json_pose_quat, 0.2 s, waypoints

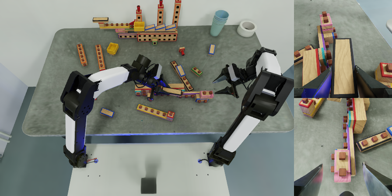R 311 -330 120, 0 70 -71, 100 0 1, 54. L 305 -102 107, -19 -84 -51, -97 22 0, 31. Camera -125 -9 823, 48 1 -88, -1 -100 -1
{"right": {"position": [0.311, -0.330, 0.120], "rotation": [0.265, -0.652, -0.657, -0.270], "gripper": 0.054}, "left": {"position": [0.305, -0.102, 0.107], "rotation": [0.388, 0.541, -0.679, 0.309], "gripper": 0.031}}

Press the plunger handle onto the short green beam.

{"left": {"position": [0.286, -0.113, 0.102], "rotation": [0.407, 0.509, -0.701, 0.290], "gripper": 0.000}}
